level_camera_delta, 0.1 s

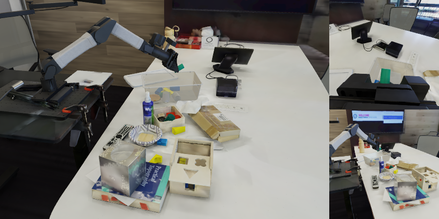R 62 569 1437, 82 50 28, 33 -1 -94, 27. Camera 726, 0 50 87, 100 0 0

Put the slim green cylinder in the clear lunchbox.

R508559496499503504473
